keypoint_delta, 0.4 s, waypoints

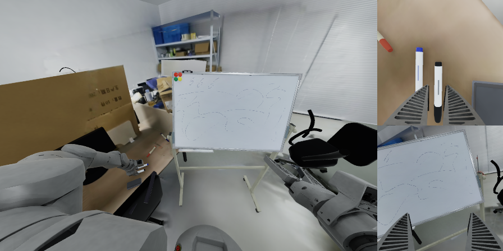R 336 395 257, 15 33 93, 92 30 -25, 119. L -507 826 534, -13 93 35, 32 38 -87, 33. Base. Head 12 36. Camera 675, -5 58 82, 100 8 0

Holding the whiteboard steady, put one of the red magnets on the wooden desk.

R500501501500500499500500499 L512470494501502496498499504 B500500499
